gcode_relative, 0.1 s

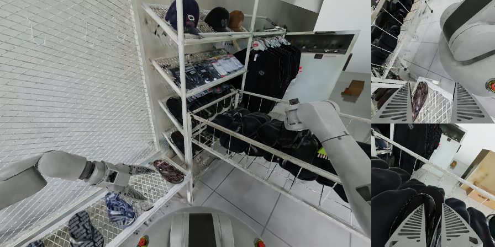R 561 -517 397, 67 -55 -49, -38 -83 42, 38. L 278 218 276, 35 -57 -74, -81 21 -55, 101. Base. Camera -127 24 814, 86 5 -51, 4 -100 -4

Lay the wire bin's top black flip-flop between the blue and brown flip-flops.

T1 G91 G1 X0.0 Y0.0 Z0.0 A0.0 B0.0 C0.0 S36.3
T2 G91 G1 X0.0 Y0.0 Z0.0 A0.0 B0.0 C0.0 S102.2
